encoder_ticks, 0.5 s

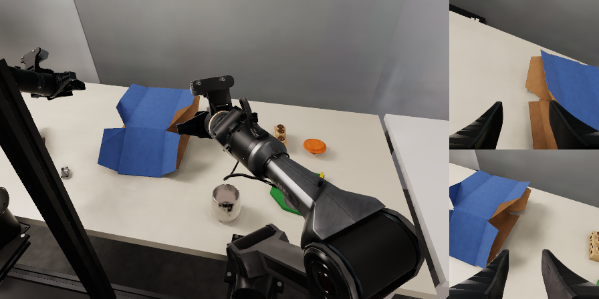R joints 40 47 -32 -32 24 37, 238 -158 241, 80 35 -49, 42 -91 3, 34. L joints 20 82 -46 -76 27 61, 387 290 186, 79 -27 -55, 1 -89 45, 48. Camera -316 -294 630, 75 15 -64, 20 -98 1
2505,2581,1686,1688,2317,2469,34,2281,2976,1529,1186,2360,2740,48

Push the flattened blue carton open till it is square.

2673,2833,1530,1529,2456,2613,14,2273,3221,1329,1158,2459,2648,48
